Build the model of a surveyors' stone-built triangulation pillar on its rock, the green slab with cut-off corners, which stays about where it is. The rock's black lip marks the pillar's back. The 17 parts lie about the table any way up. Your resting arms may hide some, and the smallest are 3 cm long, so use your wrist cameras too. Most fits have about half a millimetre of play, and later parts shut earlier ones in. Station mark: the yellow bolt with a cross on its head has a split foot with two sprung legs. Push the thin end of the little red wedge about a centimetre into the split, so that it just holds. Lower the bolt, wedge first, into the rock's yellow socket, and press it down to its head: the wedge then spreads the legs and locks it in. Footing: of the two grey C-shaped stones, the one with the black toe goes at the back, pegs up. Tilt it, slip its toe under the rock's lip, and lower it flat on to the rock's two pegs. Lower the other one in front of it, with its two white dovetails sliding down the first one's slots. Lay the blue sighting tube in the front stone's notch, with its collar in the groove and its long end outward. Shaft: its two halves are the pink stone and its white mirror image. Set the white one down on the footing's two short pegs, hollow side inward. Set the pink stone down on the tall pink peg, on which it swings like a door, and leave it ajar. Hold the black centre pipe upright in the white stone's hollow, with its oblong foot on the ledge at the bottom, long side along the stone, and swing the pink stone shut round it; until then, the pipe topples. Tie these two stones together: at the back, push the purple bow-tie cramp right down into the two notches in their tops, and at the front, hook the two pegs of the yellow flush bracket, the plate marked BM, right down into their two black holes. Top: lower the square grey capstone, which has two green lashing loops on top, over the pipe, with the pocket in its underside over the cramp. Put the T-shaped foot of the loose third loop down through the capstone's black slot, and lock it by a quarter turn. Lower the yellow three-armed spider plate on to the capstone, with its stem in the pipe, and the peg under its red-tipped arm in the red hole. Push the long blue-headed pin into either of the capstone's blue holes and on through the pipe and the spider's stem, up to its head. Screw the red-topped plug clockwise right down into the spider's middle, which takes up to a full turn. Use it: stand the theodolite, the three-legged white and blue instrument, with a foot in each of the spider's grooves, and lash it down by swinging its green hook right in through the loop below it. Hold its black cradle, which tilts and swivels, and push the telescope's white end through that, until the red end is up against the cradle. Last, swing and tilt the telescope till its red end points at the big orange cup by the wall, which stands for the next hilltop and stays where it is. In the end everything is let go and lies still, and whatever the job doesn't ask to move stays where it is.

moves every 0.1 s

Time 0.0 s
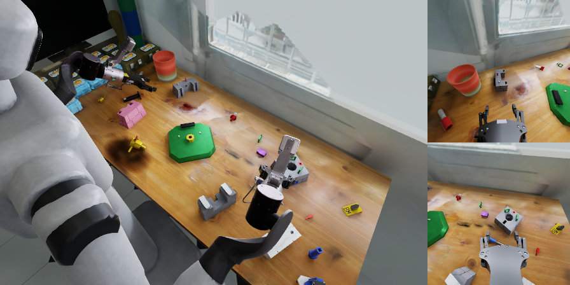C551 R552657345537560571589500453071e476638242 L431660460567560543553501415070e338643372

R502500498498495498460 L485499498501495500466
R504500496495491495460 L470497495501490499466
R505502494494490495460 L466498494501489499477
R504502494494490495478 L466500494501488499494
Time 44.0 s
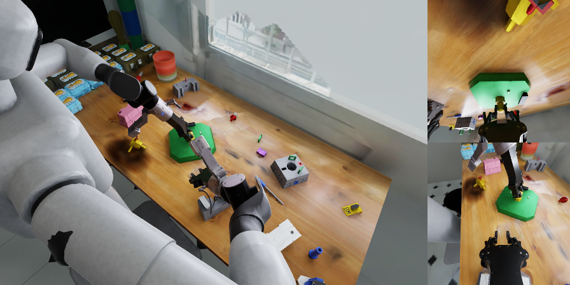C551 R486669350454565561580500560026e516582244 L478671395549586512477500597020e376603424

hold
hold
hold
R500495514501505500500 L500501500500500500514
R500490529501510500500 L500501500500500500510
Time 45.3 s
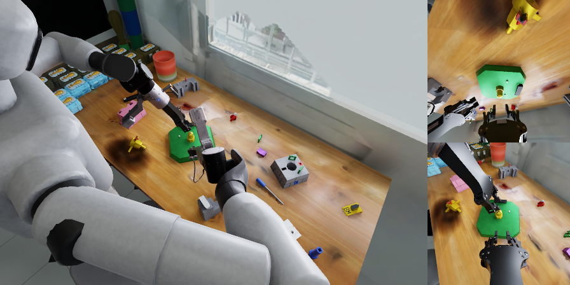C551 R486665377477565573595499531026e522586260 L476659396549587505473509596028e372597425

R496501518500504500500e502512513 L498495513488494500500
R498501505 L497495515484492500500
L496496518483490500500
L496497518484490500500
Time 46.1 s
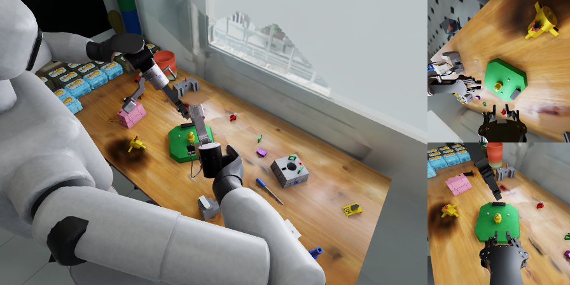C551 R485665380478565573596500529026e523588263 L474656406552582478452550572028e361597425

L496499518484489499500
L495500517485488499500
L496499517485488499500
L496499516485488499500
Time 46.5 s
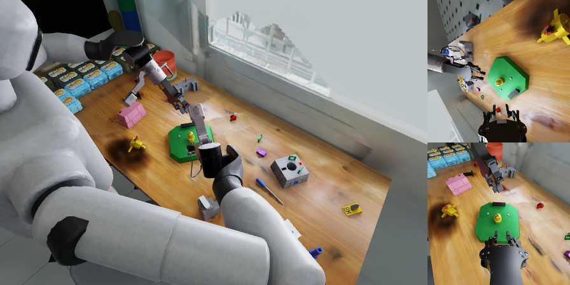C551 R485665380478565573596500529026e523588263 L473655412558575468443565550028e356597424

L496500518485487499500
L496500517486486498500e487507495
L496500517487486498500e487507495
L496500516486486498500
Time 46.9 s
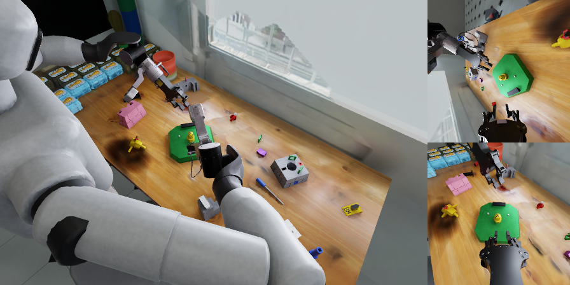C551 R485665380478565573596500529026e523588263 L472654418567566466438575524028e352599422

L495501517486486499500
L495501517487486499500
L496501516487485498500
L496501516487485498500
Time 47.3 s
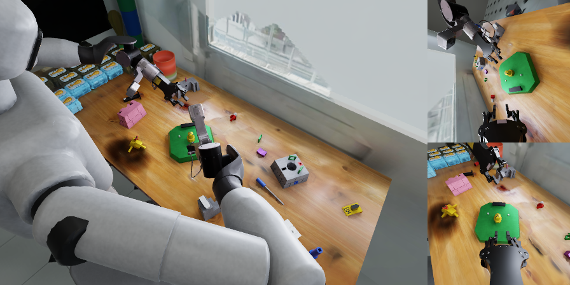C551 R485665380478565573596500529026e523588263 L471653424576557468438579496028e347600421

L495502516488485499500
L495501517488485499500
L495501515488485499500
L495502515489485500500
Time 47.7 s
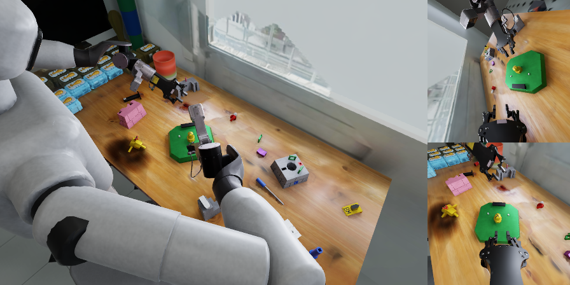C551 R485665380478565573596500529026e523588263 L470654431583551477444576469028e343600419

L495501514489485500500
L496500514489484499500
L496501514489484499500
L495502513490485500500
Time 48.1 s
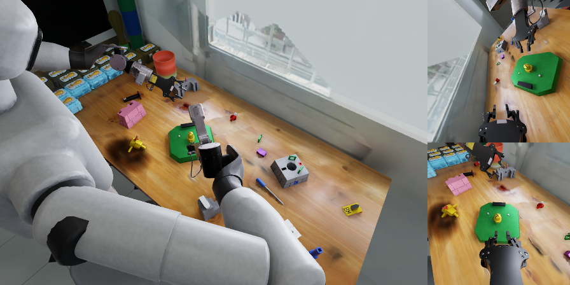C551 R485665380478565573596500529026e523588263 L468654437587548489455570445028e339599418

L495502514490485500500
L496501514490484500500
L496502514490484501500
L496501513490484501500e495505496
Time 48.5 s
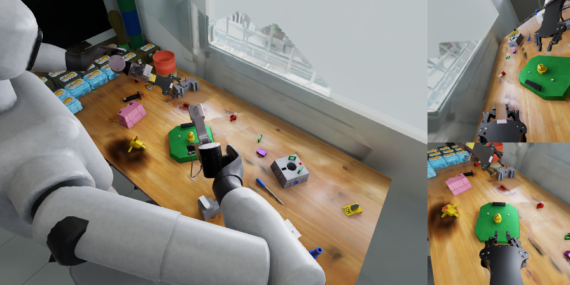C551 R485665380478565573596500529026e523588263 L467655444588548503470560426028e337599417

L496501514490484501500e496505496
L496501513490484501500
L496502514490484502500
L497501514490485502500
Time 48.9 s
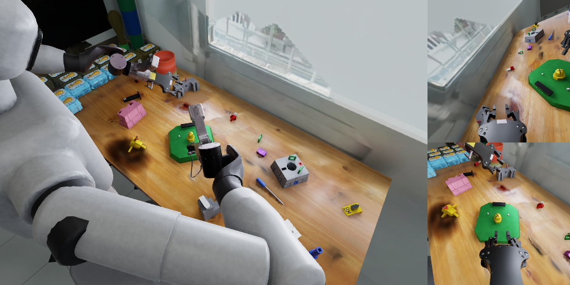C551 R485665380478565573596500529026e523588263 L465656451584552517488547413028e336600416

L498501514491485503500
L498501514491485503500
L499500514490485503500
L499500515490484503500
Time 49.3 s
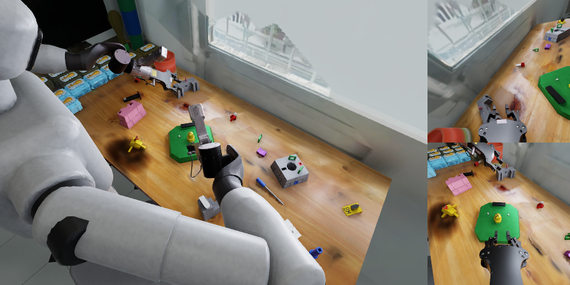C551 R485665380478565573596500529026e523588263 L463657457575559528508534406028e338602416

L499500516490485503500
L498501517490485503500
L498501518490485504500
L498502517490485505500
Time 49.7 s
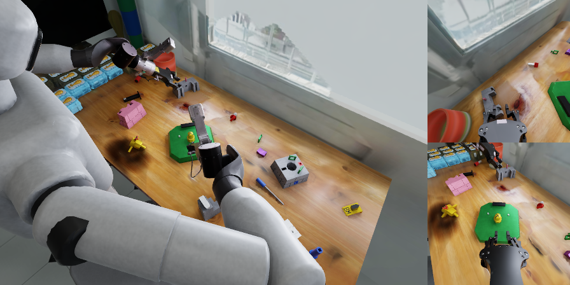C551 R485665380478565573596500529026e523588263 L461659464564569534527521406028e344605418

L499502519489485505500e521514502
L499502519489486505500e523514502
L499502517489487504500
L499502515490490503500
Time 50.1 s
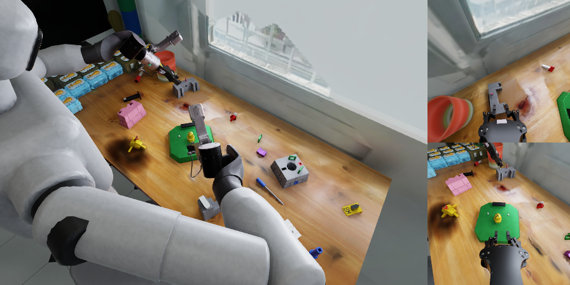C551 R485665380478565573596500529026e523588263 L459661471551579533543509410028e352609419

L500502513492492503500
L500501508496495501500
L502500505497497501500e506492505
L500501506496496502500e507489506
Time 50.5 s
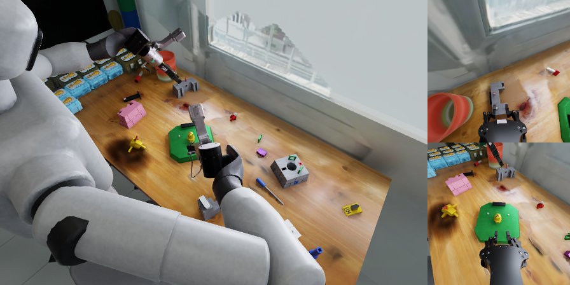C551 R485665380478565573596500529026e523588263 L459662474547583531550504413028e357609420

L498501510497495502500
L498502508496496502500
L499503506495496502500
L500502506496496501500
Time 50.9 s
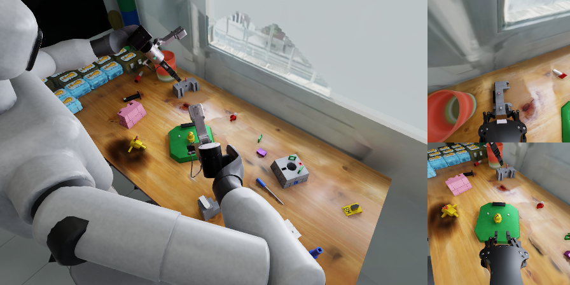C551 R485665380478565573596500529026e523588263 L458663477542586529555501416028e360607422

L501500504498498500500e505491504
L501499501e501491504
L499499503
hold
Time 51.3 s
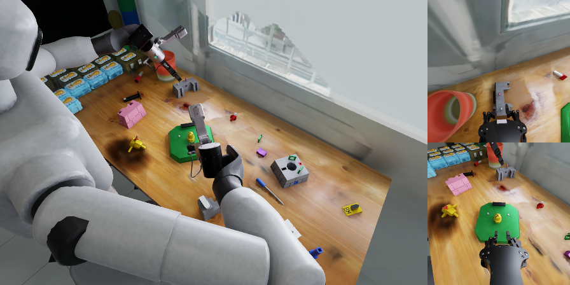C551 R485665380478565573596500529026e523588263 L458663478542587528556500417028e361605422

hold
hold
hold
L502503501499499500521
L503505501499499500521
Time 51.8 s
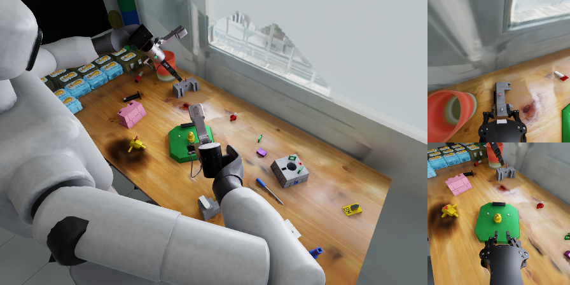C551 R485665380478565573596500529026e523588263 L458664478541587528556500417041e362605422

L504506501500500500514
L504506501e503493503
L504506501e503491504
L501505503
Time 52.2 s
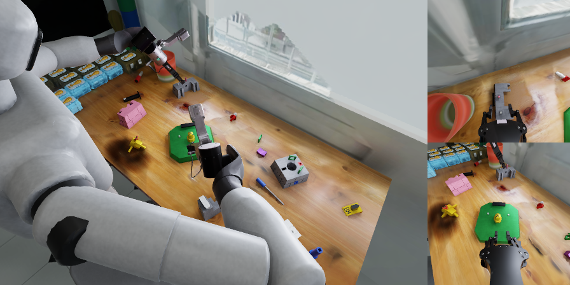C551 R485665380478565573596500529026e523588263 L460666478542587528556500417049e363604423

L501506503
L503506502
L504506501
L504506501e505493503
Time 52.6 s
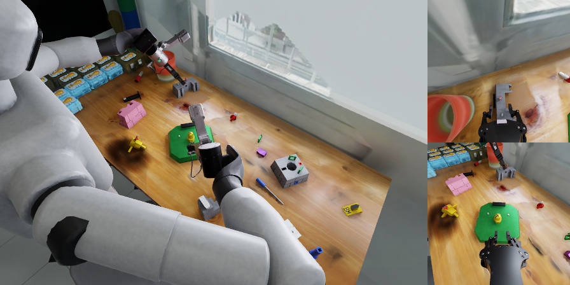C551 R485665380478565573596500529026e523588263 L461668479542587528556500417049e364604423

L503506501e504492503
L502505503
L502505503
L504505501
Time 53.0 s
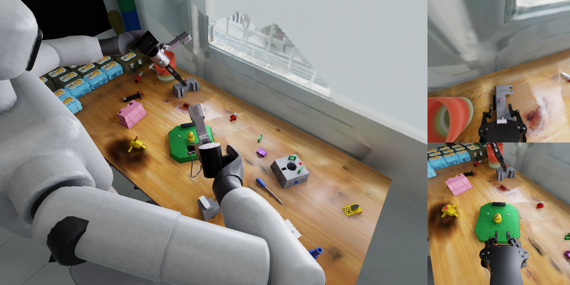C551 R485665380478565573596500529026e523588263 L461671480541587528556500417049e366602424

L504505501
L504506501
L503506501
L503506501e505496502
